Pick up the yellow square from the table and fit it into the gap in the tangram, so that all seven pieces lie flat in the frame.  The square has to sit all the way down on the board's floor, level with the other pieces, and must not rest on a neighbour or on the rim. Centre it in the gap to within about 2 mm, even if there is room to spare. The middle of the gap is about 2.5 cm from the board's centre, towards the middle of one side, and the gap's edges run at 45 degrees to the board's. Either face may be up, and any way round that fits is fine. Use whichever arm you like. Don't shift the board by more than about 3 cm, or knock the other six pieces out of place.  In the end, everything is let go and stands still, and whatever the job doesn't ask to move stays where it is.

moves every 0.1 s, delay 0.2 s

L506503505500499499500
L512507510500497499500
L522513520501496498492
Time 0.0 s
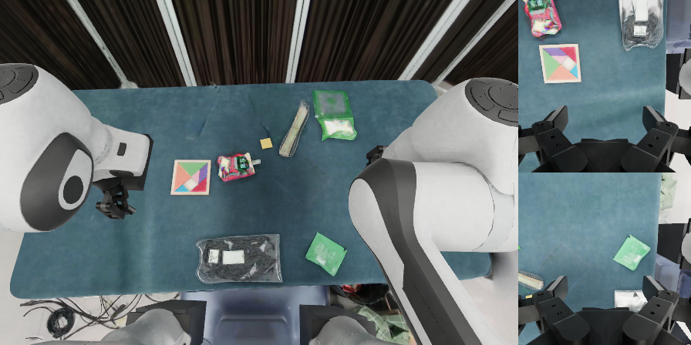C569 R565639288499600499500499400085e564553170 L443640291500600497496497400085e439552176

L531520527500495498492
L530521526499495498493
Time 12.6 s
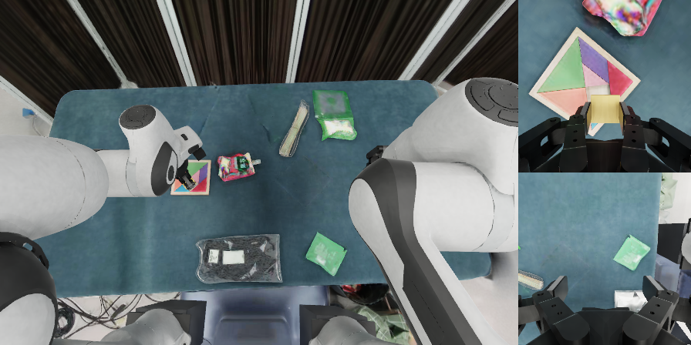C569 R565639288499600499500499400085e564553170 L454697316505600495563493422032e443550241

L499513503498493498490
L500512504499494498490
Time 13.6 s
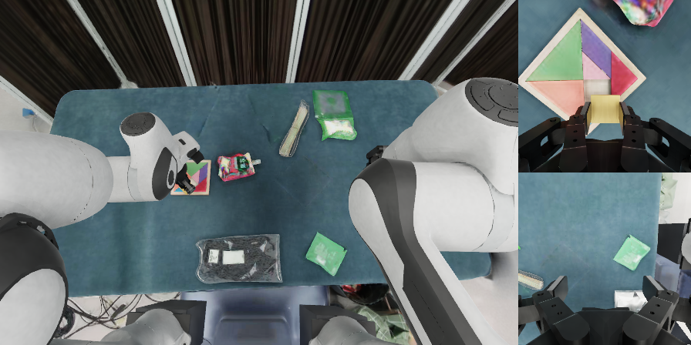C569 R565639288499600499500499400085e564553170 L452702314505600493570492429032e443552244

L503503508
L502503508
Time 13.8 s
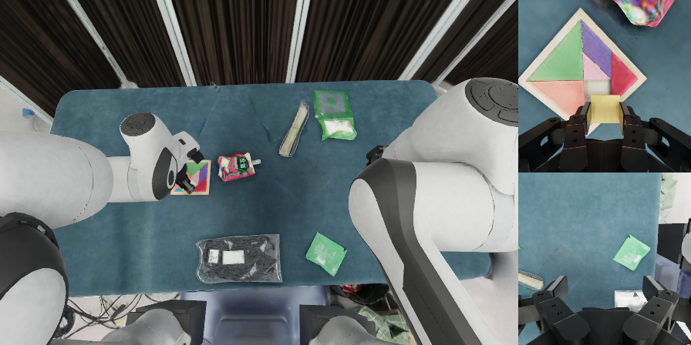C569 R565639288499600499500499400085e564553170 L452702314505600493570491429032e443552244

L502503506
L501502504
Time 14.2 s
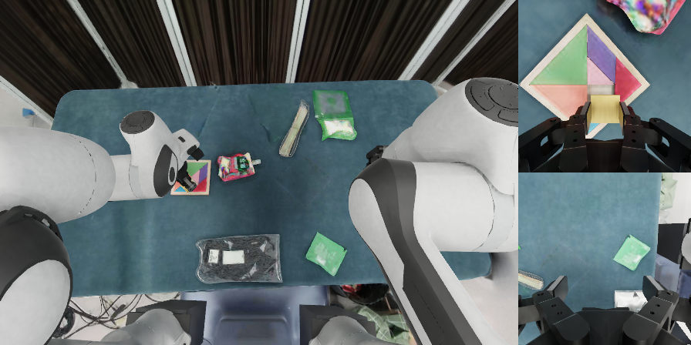C569 R565639288499600499500499400085e564553170 L453703316507600493572491431032e443553246

L500499499
L500498498
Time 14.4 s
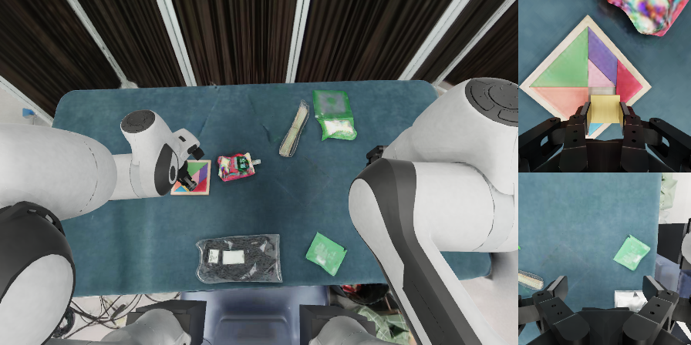C569 R565639288499600499500499400085e564553170 L453703317507600493571490431032e443553247

L500498498
L500498498
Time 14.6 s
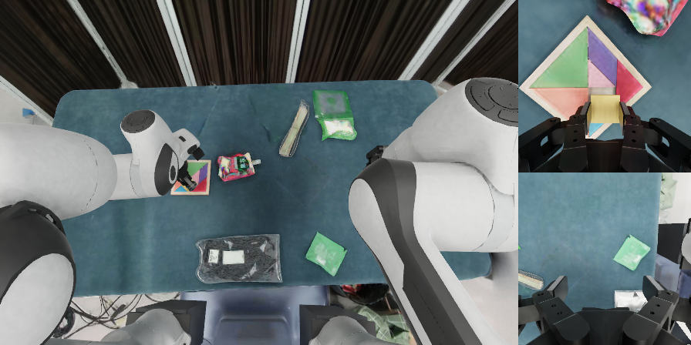C569 R565639288499600499500499400085e564553170 L453703317507600493571490430032e443553247

L500498498
L500498498
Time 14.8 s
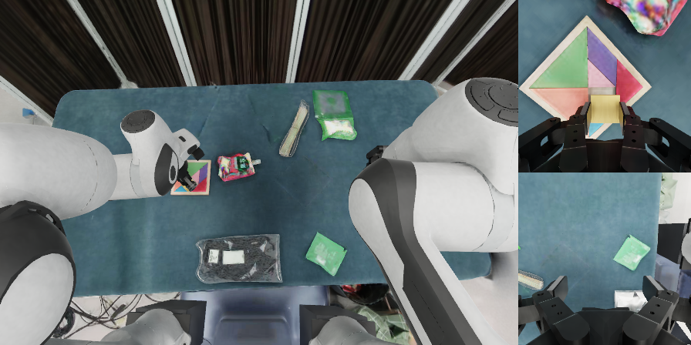C569 R565639288499600499500499400085e564553170 L453703317507600493571490430032e443553247

L500498498
L500498498
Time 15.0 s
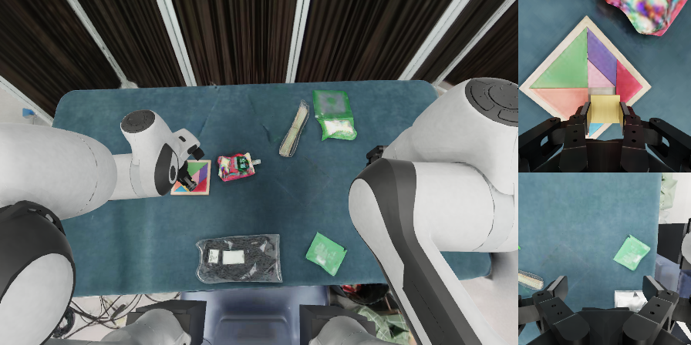C569 R565639288499600499500499400085e564553170 L453703317507600493571490430032e443553247

L500499499
L501500500
L501501501
L502502501
L501504501
L501505502
L501505502
L501506502
L501507502
L501507502
L500508502
L500508502
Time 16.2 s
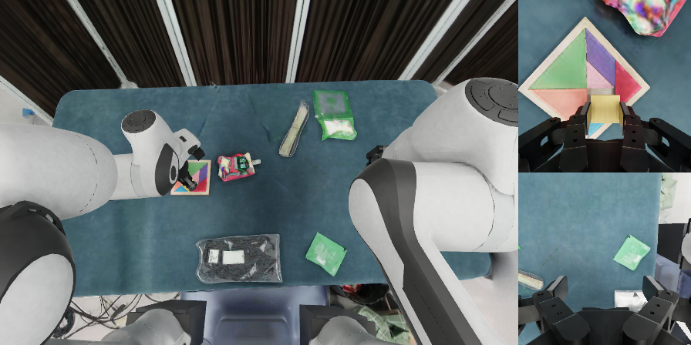C569 R565639288499600499500499400085e564553170 L453704317507599493571490430032e443553247

L500508503
L500507503
L500507503
L500507503
L501505503
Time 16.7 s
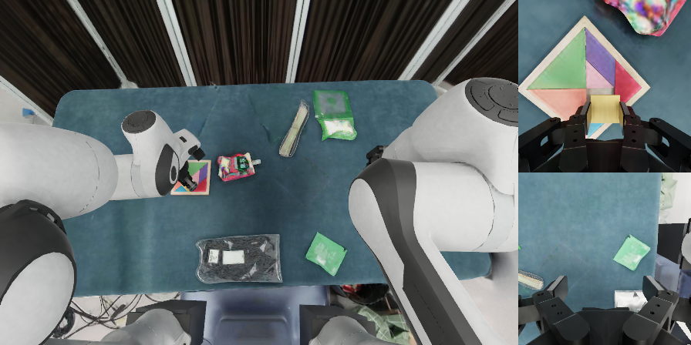C569 R565639288499600499500499400085e564553170 L453704317507600493571490430032e443553247

L501503504
L501501504
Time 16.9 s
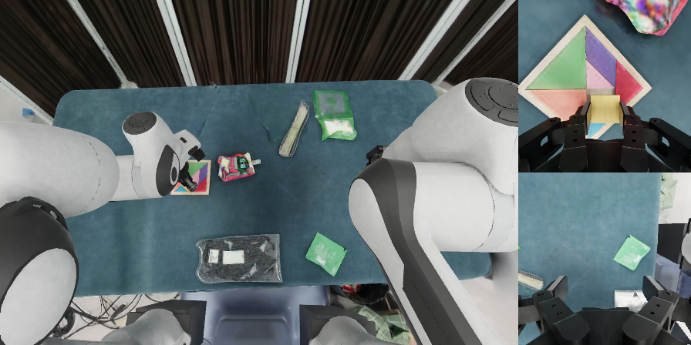C569 R565639288499600499500499400085e564553170 L453705317507600493571490430032e443554248

L501499503
L501499502
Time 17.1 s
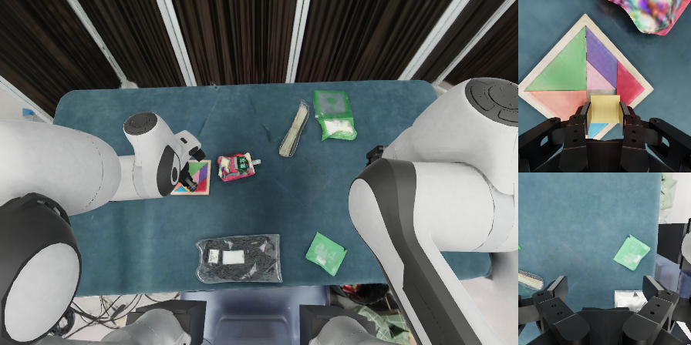C569 R565639288499600499500499400085e564553170 L453706317507600493571490430032e443554249

hold
hold
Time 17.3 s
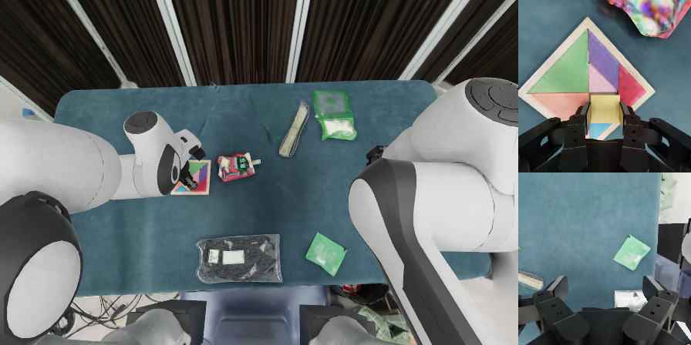C569 R565639288499600499500499400085e564553170 L453706318507600493571490430032e443554249

L500499500
hold
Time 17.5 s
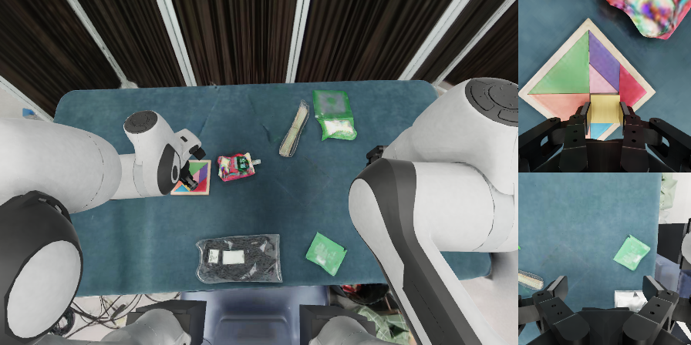C569 R565639288499600499500499400085e564553170 L453706318507600494571490430032e443554249

L500500500
L500500500
L500500501
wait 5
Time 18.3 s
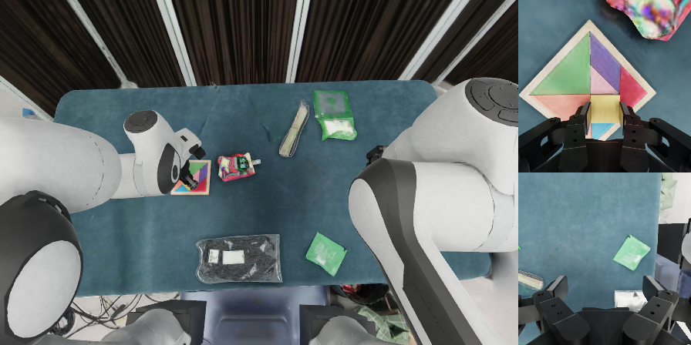C569 R565639288499600499500499400085e564553170 L454705318507600494571490430032e443554249

hold
hold
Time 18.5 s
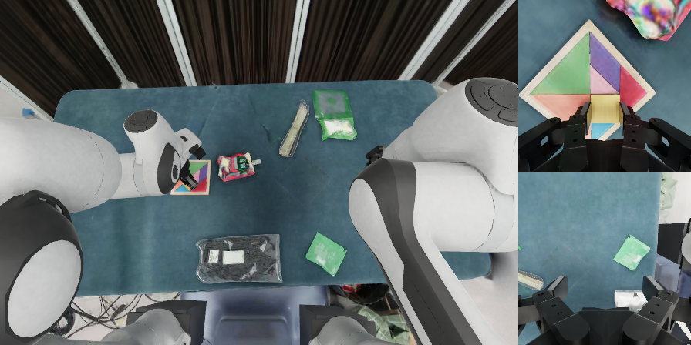C569 R565639288499600499500499400085e564553170 L454706318507600493571490430032e443554250

hold
L500500500500500501514
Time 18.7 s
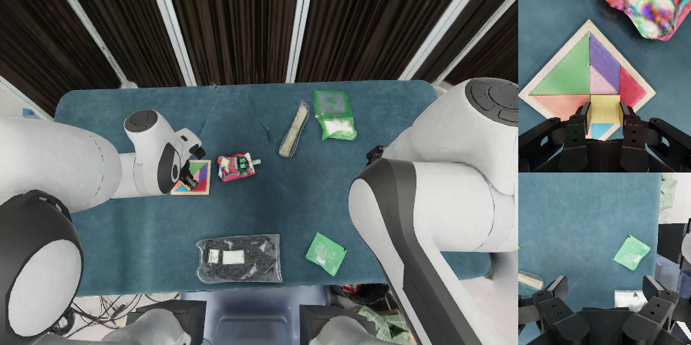C569 R565639288499600499500499400085e564553170 L454706318507600493571490430032e443554250

L500499500500500501514
L500500500500500501514
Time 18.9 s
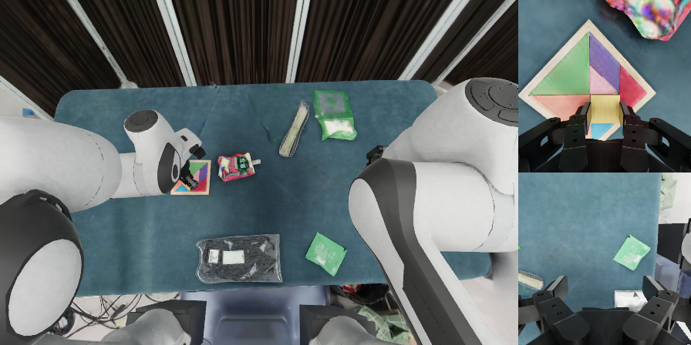C569 R565639288499600499500499400085e564553170 L454706318507600493571490430032e443554250

L500500500500500501507
hold
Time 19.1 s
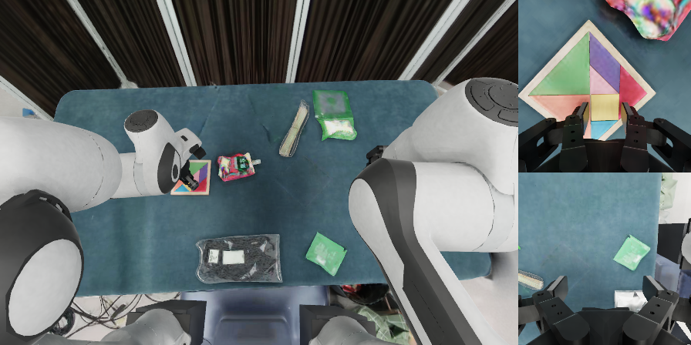C569 R565639288499600499500499400085e564553170 L454706318507600493571490430045e443554250

hold
hold
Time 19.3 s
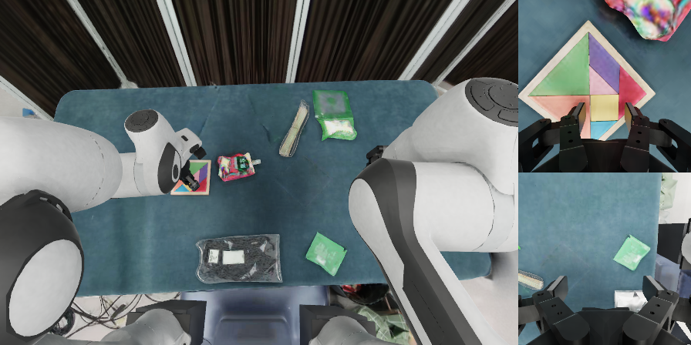C569 R565639288499600499500499400085e564553170 L454706318507600493571490430045e443554250

hold
hold
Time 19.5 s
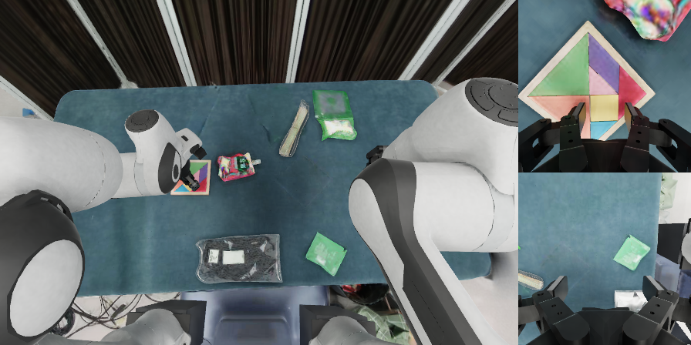C569 R565639288499600499500499400085e564553170 L454706318507600493571490430045e443554250

hold
hold
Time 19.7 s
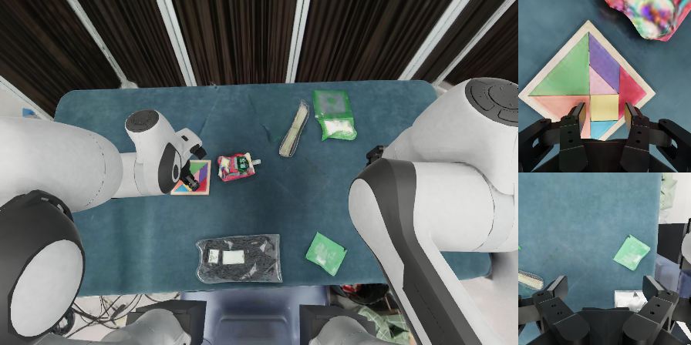C569 R565639288499600499500499400085e564553170 L454706318507600493571490430045e444554250

L499496500500500500505
L500492500500500500505
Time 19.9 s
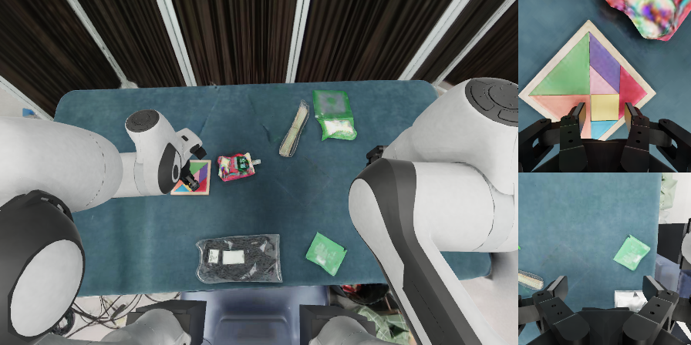C569 R565639288499600499500499400085e564553170 L454706318506600493571491430045e444554250

L500484500500500500520
L500476500500500500515
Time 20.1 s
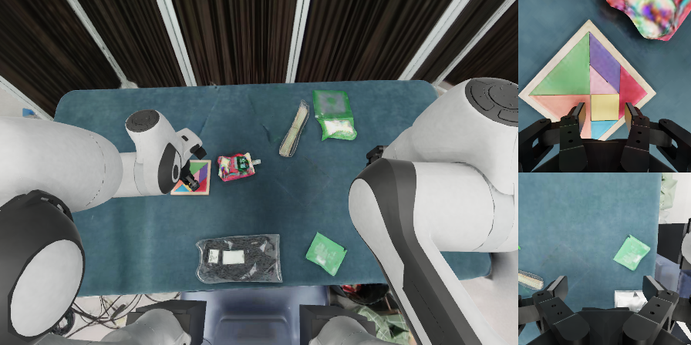C569 R565639288499600499500499400085e564553170 L454706318506600493571491430050e444554250

L500469499500500499529
L500464498501500499516
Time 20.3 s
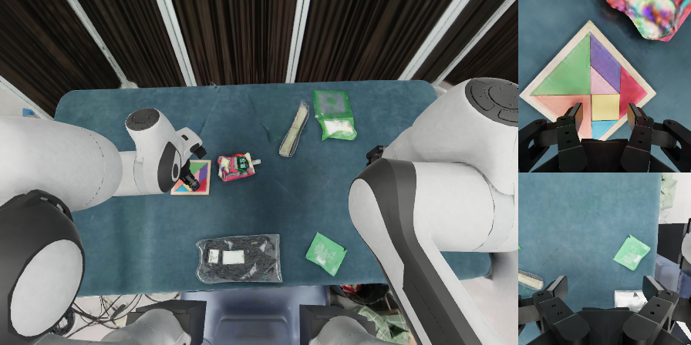C569 R565639288499600499500499400085e564553170 L454705319506600492571490430064e443554249

L499464496501500500519
L499467495501500500506
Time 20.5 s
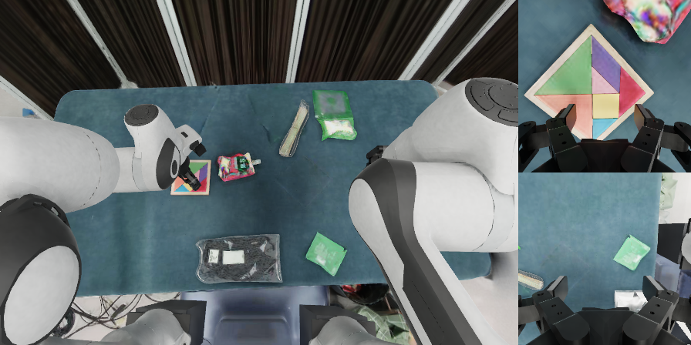C569 R565639288499600499500499400085e564553170 L454701320507599492571490430079e443553247

L499476494501500500505
L500484494
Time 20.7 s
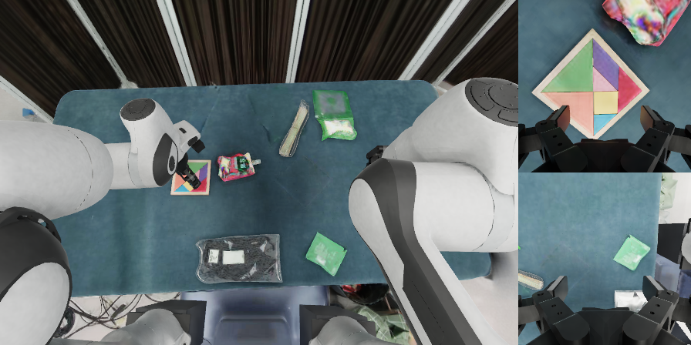C569 R565639288499600499500499400085e564553170 L454697320506599492571490430085e443552244

L500491493
L500494492
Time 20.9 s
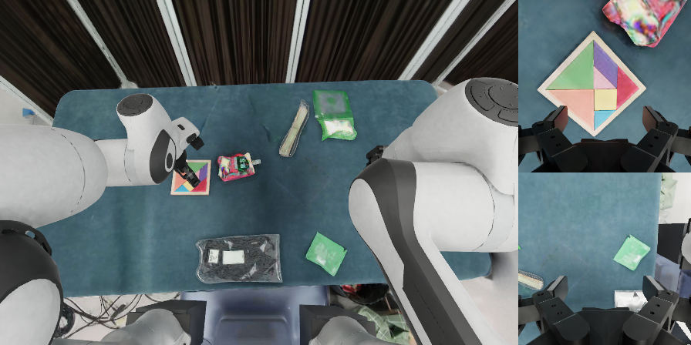C569 R565639288499600499500499400085e564553170 L454695320507599492571490430085e443551242

L500494492
L500494492
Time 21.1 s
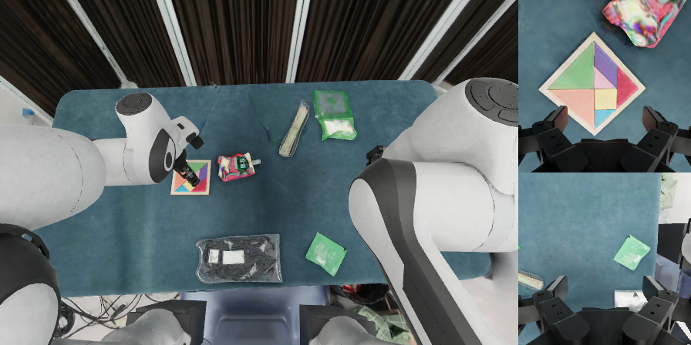C569 R565639288499600499500499400085e564553170 L454694320507599492571490430085e443551241

L499494493
L499494494
L500495496
